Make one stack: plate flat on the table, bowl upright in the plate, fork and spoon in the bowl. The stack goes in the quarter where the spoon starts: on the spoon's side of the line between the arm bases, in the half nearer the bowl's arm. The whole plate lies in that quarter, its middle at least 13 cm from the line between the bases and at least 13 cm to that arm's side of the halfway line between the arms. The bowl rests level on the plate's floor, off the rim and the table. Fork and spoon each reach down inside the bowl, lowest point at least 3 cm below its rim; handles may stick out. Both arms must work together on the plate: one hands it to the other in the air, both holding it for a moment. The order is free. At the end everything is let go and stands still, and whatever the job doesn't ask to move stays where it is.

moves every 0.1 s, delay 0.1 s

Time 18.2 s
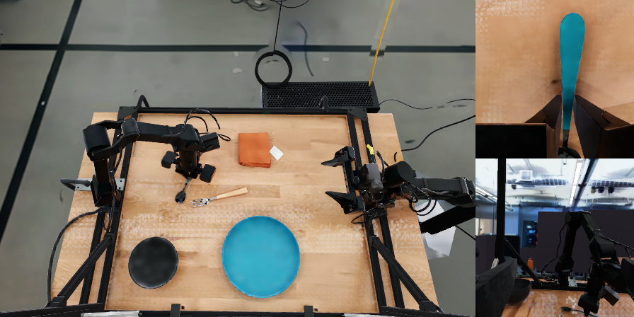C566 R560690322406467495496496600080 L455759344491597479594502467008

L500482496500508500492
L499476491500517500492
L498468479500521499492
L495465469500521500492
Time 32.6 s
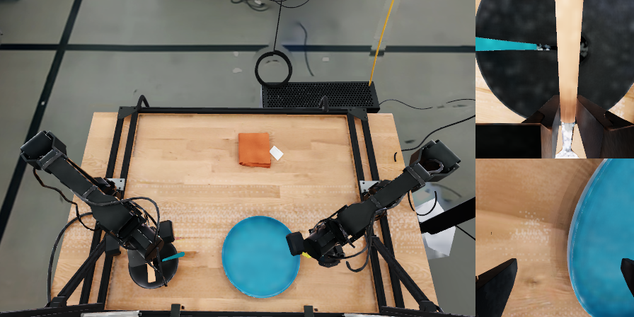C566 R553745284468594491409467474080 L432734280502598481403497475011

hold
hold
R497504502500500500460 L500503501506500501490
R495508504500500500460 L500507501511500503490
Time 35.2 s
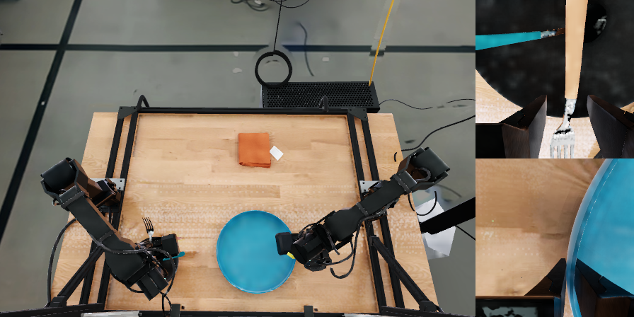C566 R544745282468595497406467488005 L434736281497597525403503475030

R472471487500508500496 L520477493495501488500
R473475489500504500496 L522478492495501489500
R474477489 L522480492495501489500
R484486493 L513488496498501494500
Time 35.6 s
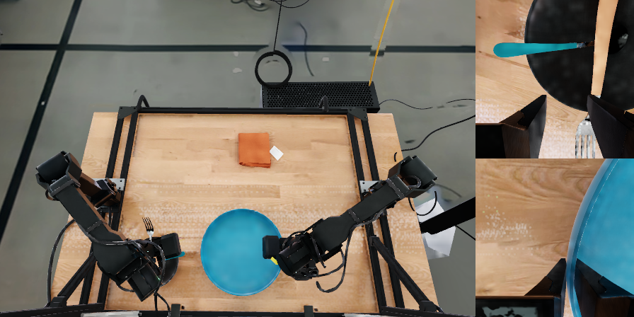C566 R533735277468595501405468497005 L442727278513597519405517476030

R493495497 L505496499
hold
hold
hold
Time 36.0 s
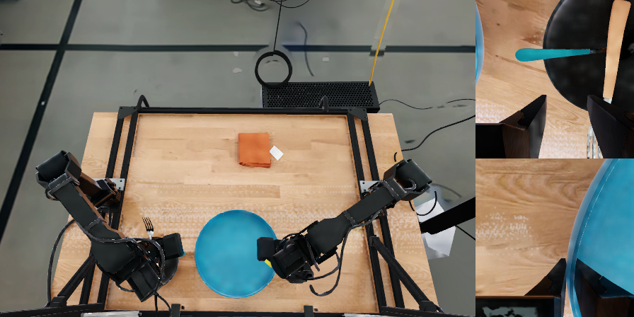C566 R530734276468595501405468498005 L444725277517597518405521476030

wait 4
R494496514500505500496
R481489544500515500496
R473483569500523500496
R479484562500521500496
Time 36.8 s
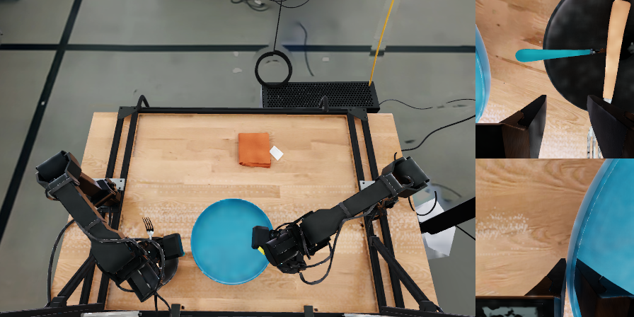C566 R525731287468595505406467509005 L444725277517597518405521476030

R492492530500510500496
R499499505
hold
hold
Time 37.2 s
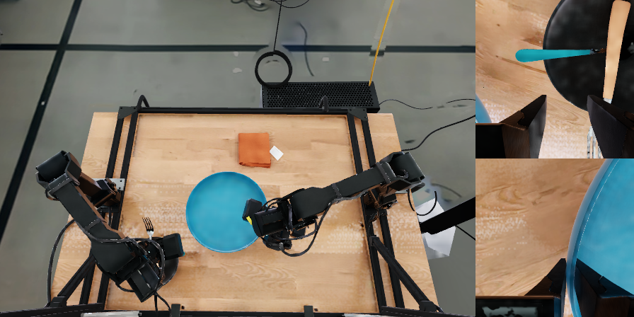C566 R521728298469594510408467523005 L444725277517597518405521476030

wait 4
L512495507498496497500
L539486525496486490500
L559477544496478485500
L550479543497481486500
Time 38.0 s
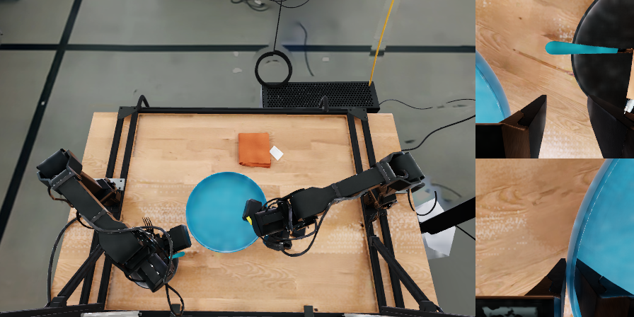C566 R521728298469595510408467523005 L454722283522596517410527465030

L523489523499491493500
L503498504
L499500499
hold
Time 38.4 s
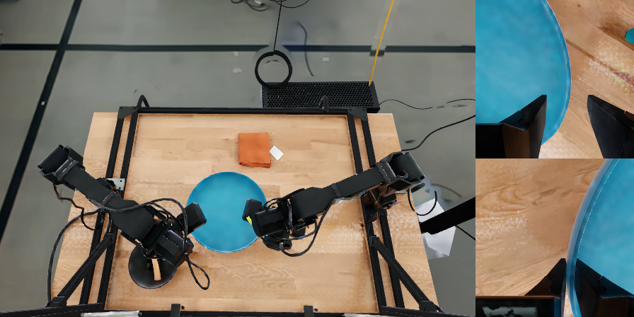C566 R521728298469595510408467523005 L463718291529594518418534454030

hold
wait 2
L502506500
L503511500
L504514501
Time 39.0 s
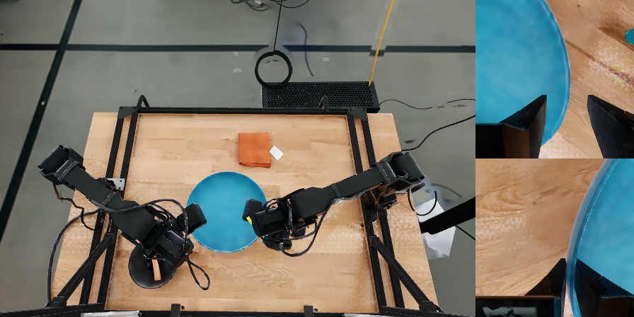C566 R521728298469595510408467523005 L463720291529594518418534454030

L504512502
L503508501
L502506501
L502506501
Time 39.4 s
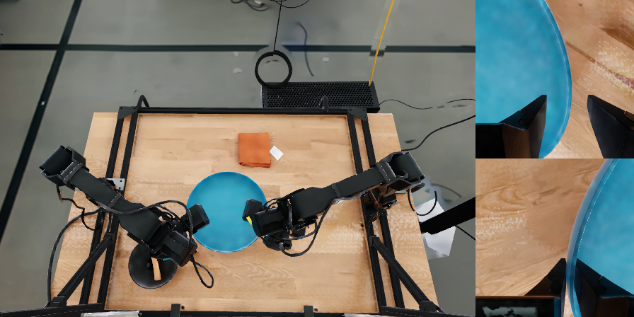C566 R521728298469595510408467523005 L465724291529594519418534454030

L502506501
L501506501
L502504501
L501504501
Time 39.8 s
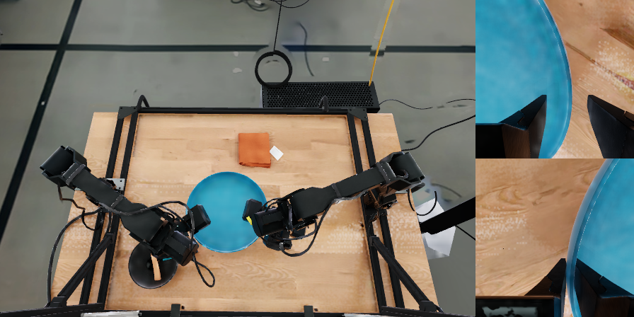C566 R521728298469595510408467523005 L465726292529594518418534454030

L502504501
L502504501
L501502501500500500469
L500500499500500500469
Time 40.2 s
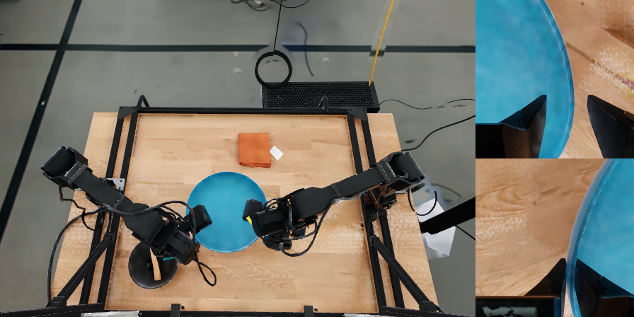C566 R521728298469595510408467523005 L466728292529594518418534454025

L500500500500500500481
hold
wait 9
R500500500500500500528
R499499499500500500528
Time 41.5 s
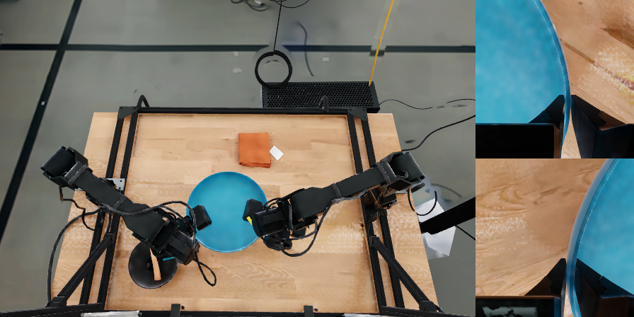C566 R521728298469595510408467522007 L466728292528594518418533454005

R500500500500500500522
R502501500500500500505
R502502500
hold
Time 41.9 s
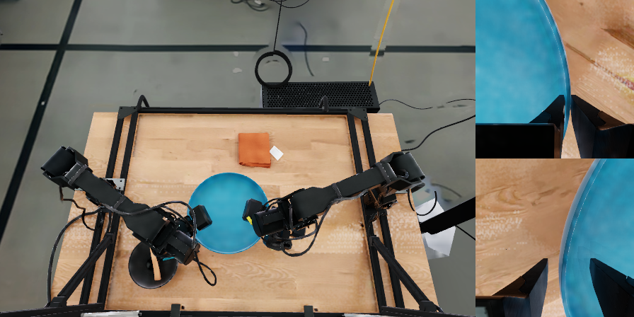C566 R521727298468594510408467523032 L466728292529594518418534454004

hold
R501496500
R502492500
R505484498
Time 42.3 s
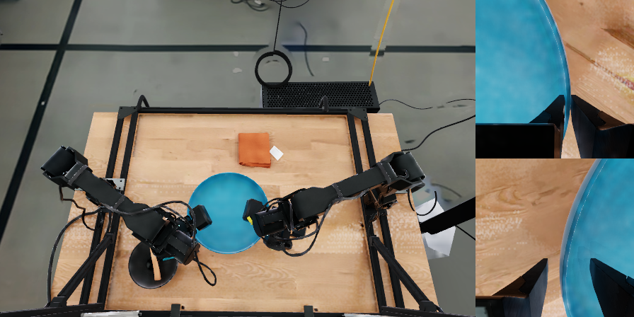C566 R521727298468594510408467522032 L466728292529594518418534454004

R508479498
R513471503494502506500
R517465509488505512500
R522467513486506514500
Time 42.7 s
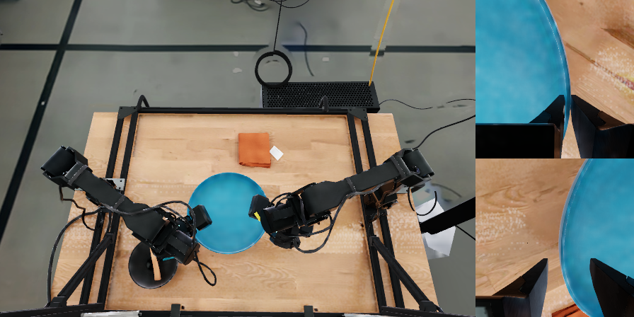C566 R525717299463593506411463525032 L466728292528594518418534454004

R526471515486505514500
R528474516486505514500
R529474517486505514500
R517485510491503509500
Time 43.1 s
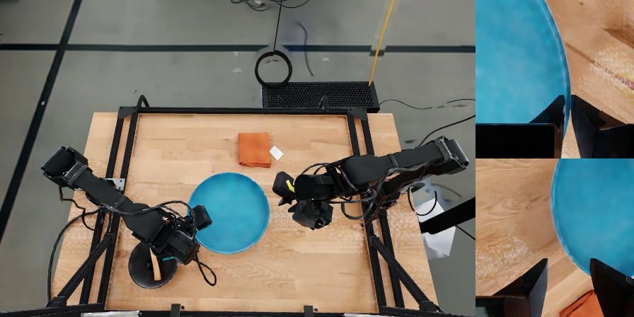C566 R535704305446584492422453540032 L466728292528594518418534454004

R506496503497501503500
hold
hold
hold
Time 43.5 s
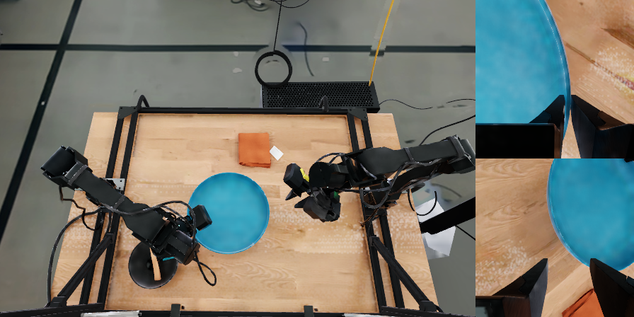C566 R538702307441580488425451544032 L466728292528594518418534454004

hold
L500505510500495500496
L501518535500482501496
L497533564500467501496
L487542583500456500496
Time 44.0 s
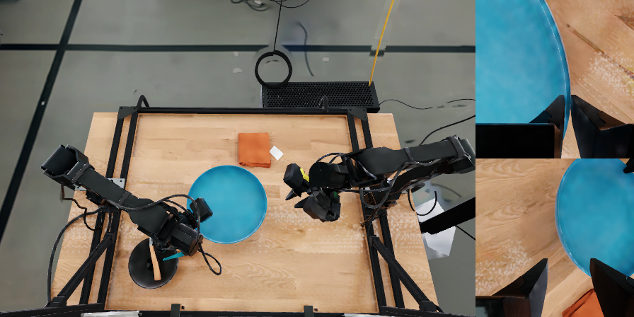C566 R538702307441580488425452545032 L466732301525594522426533442004

L474544584500454500496
L469536569500460500496
L475524543501474500496
L489510517501490499496
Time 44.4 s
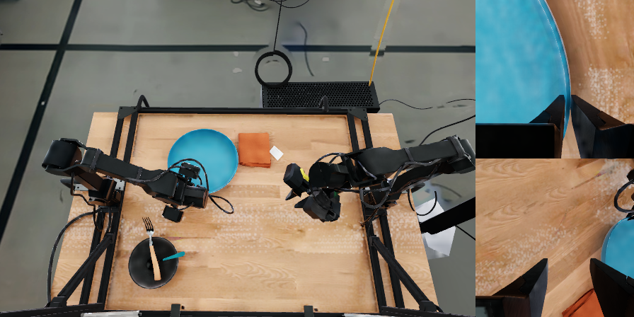C566 R538702307441580488425452545032 L456747330508594533470534411004

L498502503
hold
hold
hold
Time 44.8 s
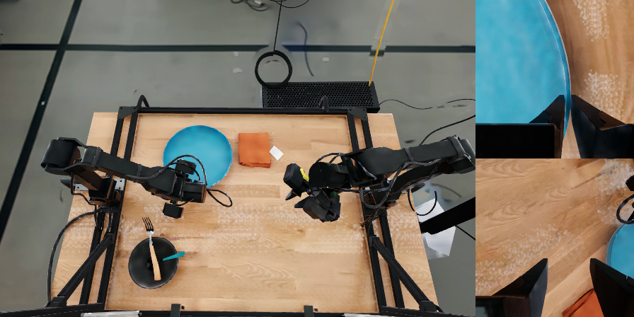C566 R538702307441580488425452545032 L454749333507594534474535410004

hold
L500505500
L500509500
L500512500
L500512500
L499511500
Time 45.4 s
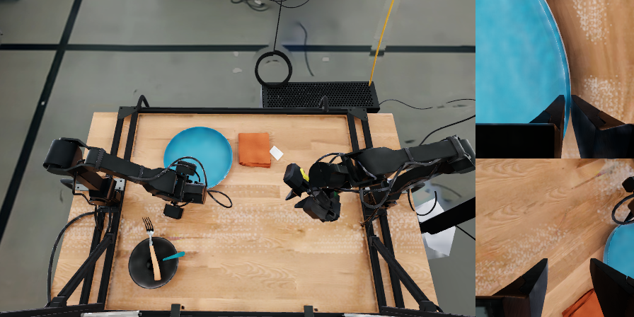C566 R538702307441580488425452545032 L454752333508594534474535410004

L499508500
L499505500500500501528
L499503500500500501528
L499502500500499501522
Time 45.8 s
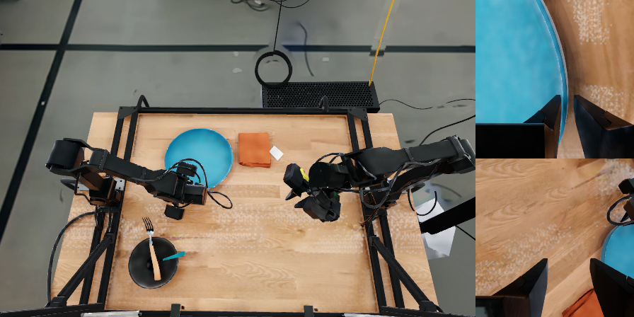C566 R538702307441580488425452545032 L454754333508593535474535410018

L499501500500500500505
hold
hold
hold
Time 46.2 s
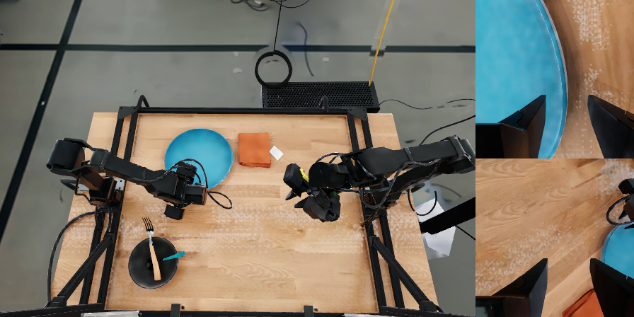C566 R538702307441580488425452545032 L454754333507593535475536410031

L499495498
L499491496
L499481492495492500500
L498473490492484500500
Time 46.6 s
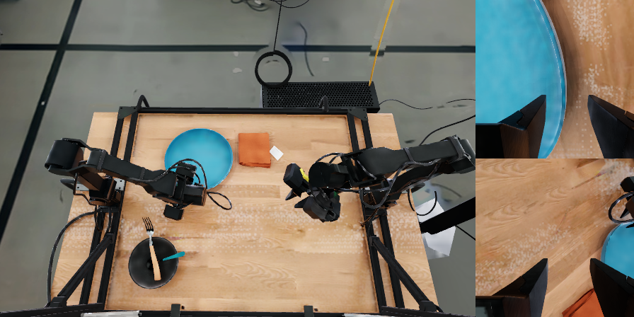C566 R538702307441580488425452545032 L454752332507594534475535410031

L497463480490481500500
L494459471490482500500
L493459462490482500500
L493462459490481500500
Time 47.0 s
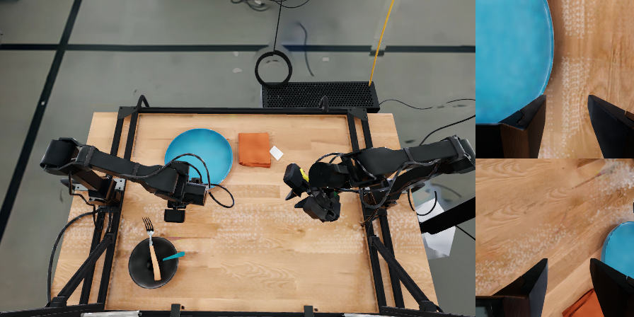C566 R538702307441580488425452545032 L452737323499597524499524403031

L494465456490481500500
L493467456490481500500
L495481473494489500500
L498494491498496500500
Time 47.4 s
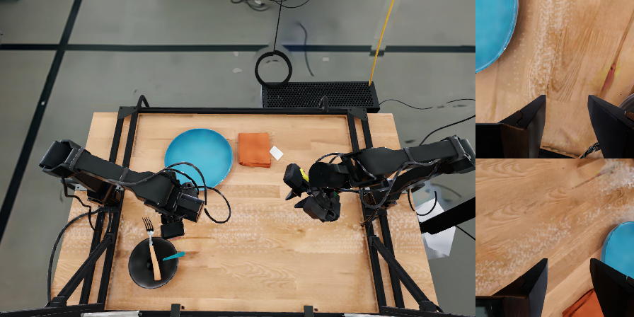C566 R538702307441580488425452545032 L450724307495599511524512404031

hold
hold
hold
hold
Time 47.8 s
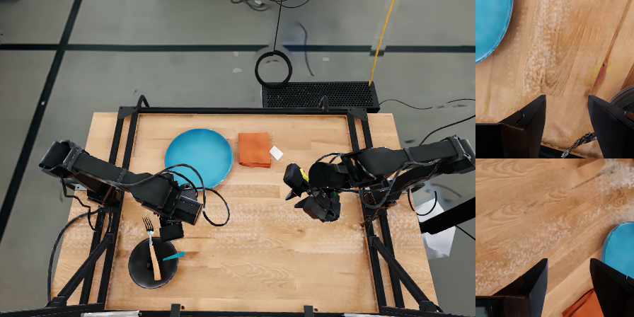C566 R538702307441580488425452545032 L450723305495599510525511404031

L502501494
L505503479
L507504458
L505508438
L499511424
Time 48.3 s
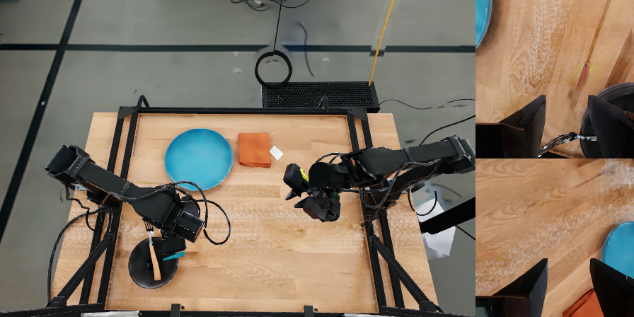C566 R538702307441580488425452545032 L452725294495599512525512404031

L489515417
L480516418
L474517427
L473515443
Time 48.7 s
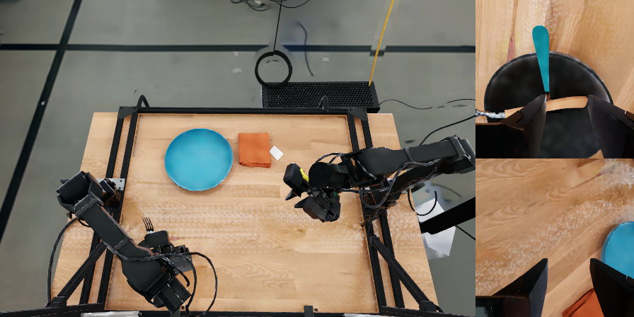C566 R538702307441580488425452545032 L447731263495599512525513404031

L482510466
L492504486
L499500498
hold
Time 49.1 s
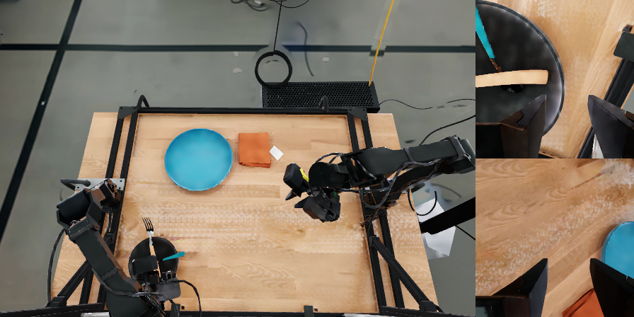C566 R538702307441580488425452545032 L441735251496599513525513404031

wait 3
L498504500
L497509501
L496511502
L498511502
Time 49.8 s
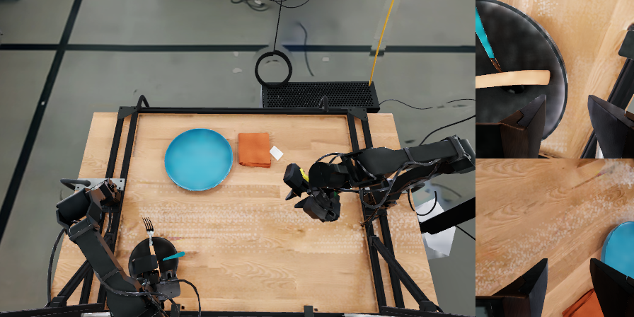C566 R538702307441580488425452545032 L440737251496599513525514404031

L499511502
L500512502
L500511501
L499511501
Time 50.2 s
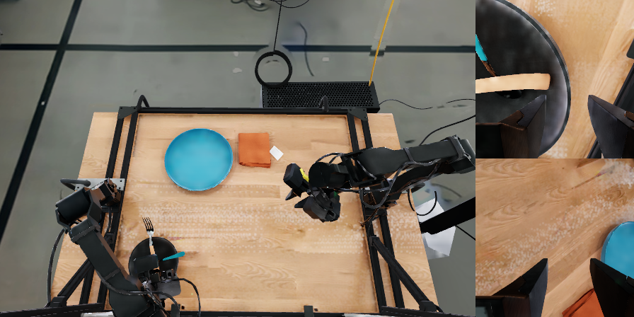C566 R538702307441580488425452545032 L440741252496599513525514404031

L499509501
L500507501
L500503500500500500468
L500501500500500500468
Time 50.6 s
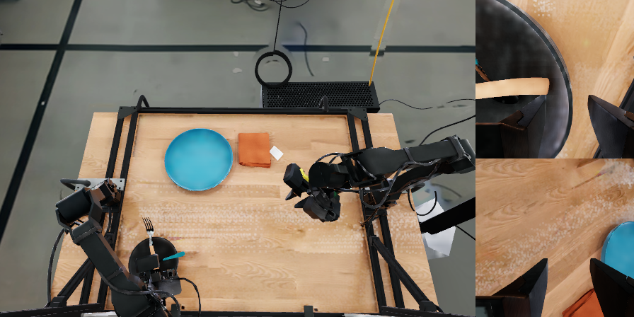C566 R538702307441580488425452545032 L440744252496599513525513404025

L500501500500500500480
L500501500500500500495
L500500500500500500495
L500500500500500500495
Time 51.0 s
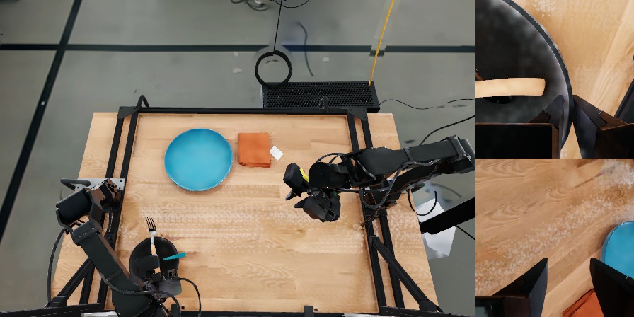C566 R538702307441580488425452545032 L440745252496599512525513404006

L500494500
L500490501
L502482507500492500495
L505476513500483500495
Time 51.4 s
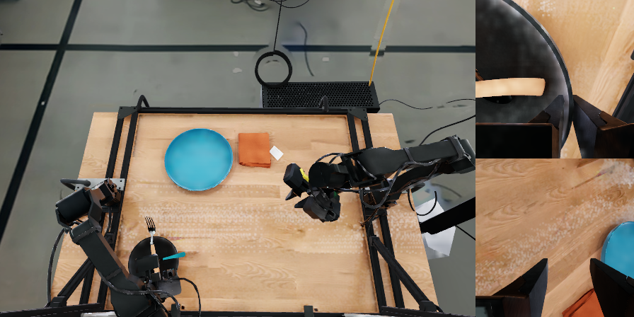C566 R538702307441580488425452545032 L440742253496599512526513404006

L510469527500480500495
L512467537500482500495
L508479525500491500495
L502494508
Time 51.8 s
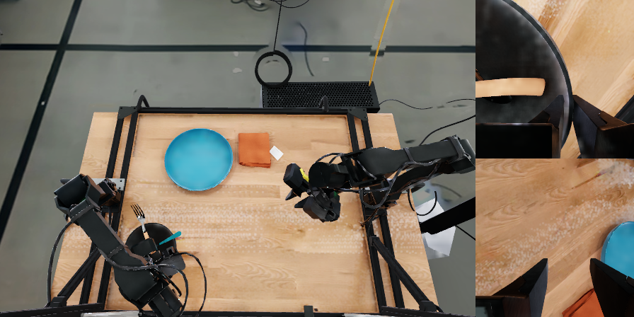C566 R538702307441580488425452545032 L444731263493599512549514414006

hold
hold
L504500502
L512500510
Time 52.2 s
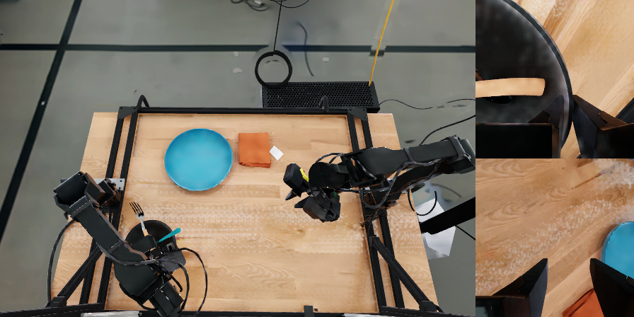C566 R538702307441580488425452545032 L444730264493599511549513414006

L523501521
L532501533
L539501545499500499495
L541501555
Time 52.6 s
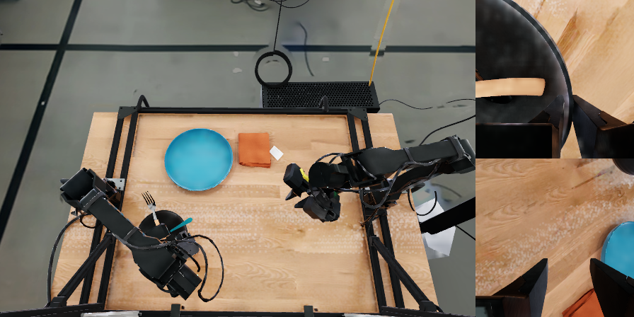C566 R538702307441580488425452545032 L454730274492599510550513414006

L540502566
L536502574
L530502579
L523502581
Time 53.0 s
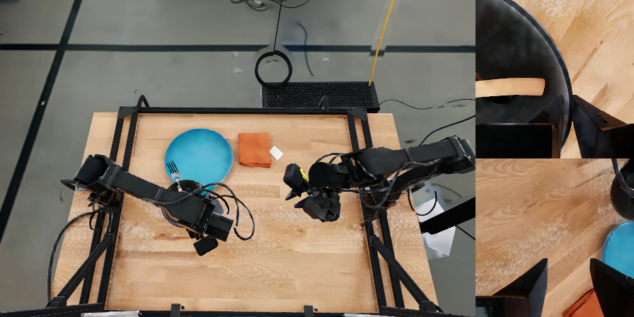C566 R538702307441580488425452545032 L469731300492599508550511414006

L514502580
L506502576
L499502567501501500495
L495501555
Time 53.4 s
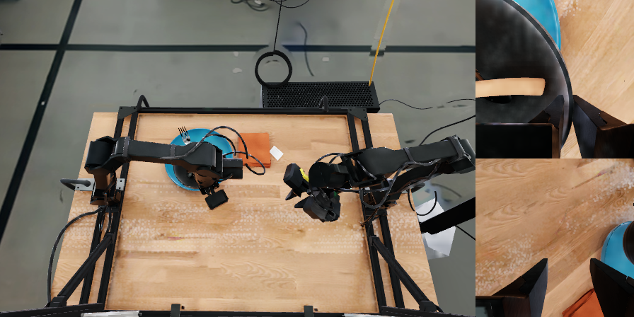C566 R538702307441580488425452545032 L474731331492599507550510414006

L495501541501500501495
L496500525
L499500510
hold
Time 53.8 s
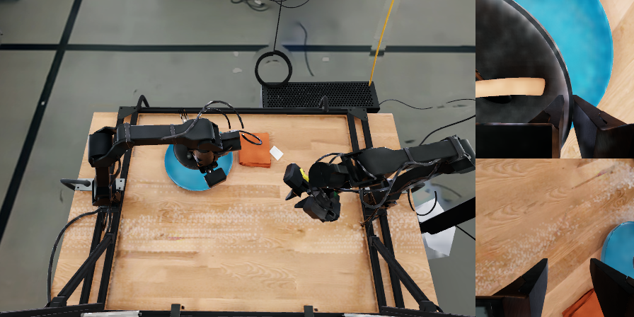C566 R538702307441580488425452545032 L472732346492599507550510414006

hold
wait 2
L501506501
L501511502
L501514501
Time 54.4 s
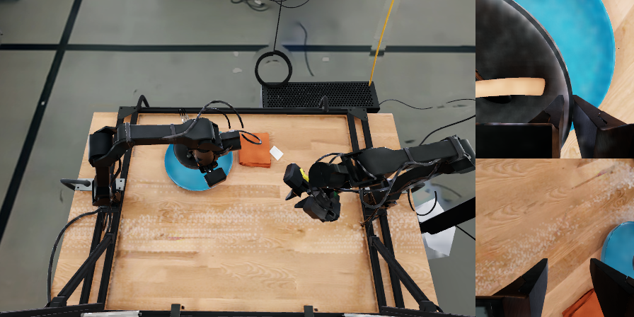C566 R538702307441580488425452545032 L472733346492599507550510414006

L501513501
L501514501
L501514501
L500514500
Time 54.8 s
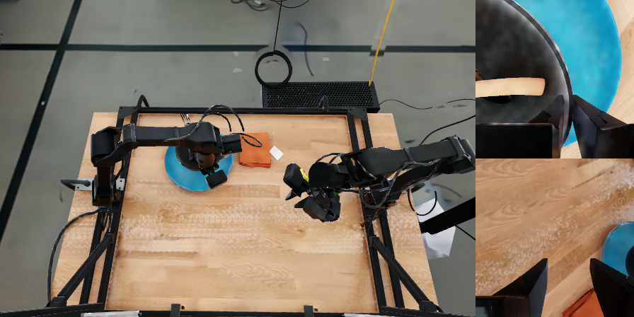C566 R538702307441580488425452545032 L473738346492599507550510414006

L499514500
L499511500
L499508500
L500504500500501500527
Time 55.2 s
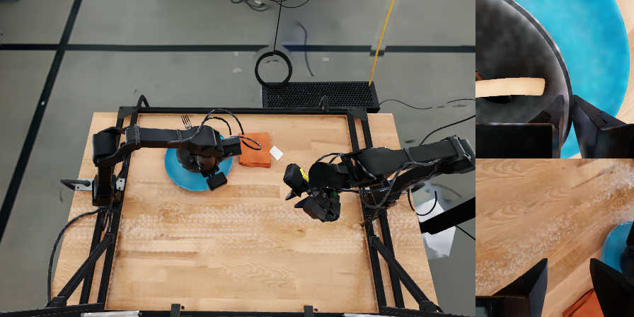C566 R538702307441580488425452545032 L472743346492599507550510414006

L500502500500500500527
L500501500500500500521
hold
hold
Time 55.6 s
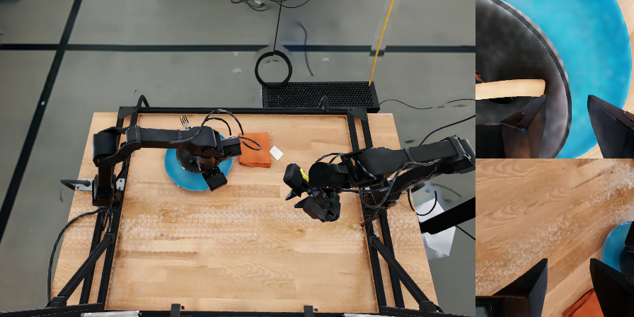C566 R538702307441580488425452545032 L472744347492599508549510414031

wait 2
L500496500
L501492499
L501483498
L501477497
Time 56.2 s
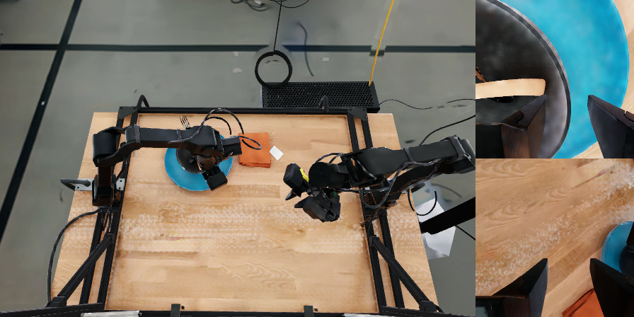C566 R538702307441580488425452545032 L473742347492599508549510414031

L496468495502502495500
L490464492504504489500
L483464488505505486500
L478467487504505487500
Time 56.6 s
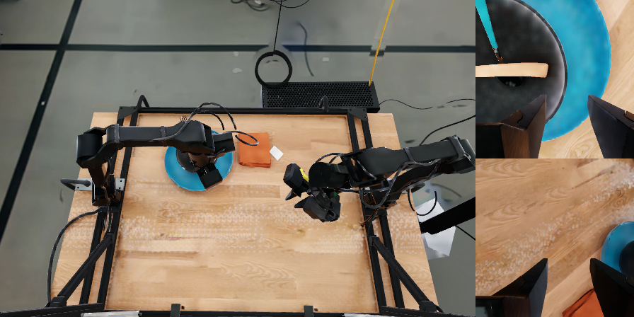C566 R538702307441580488425452545032 L470729344501599511548509413031

L485481492502503492500
L495494498501501497500
hold
hold
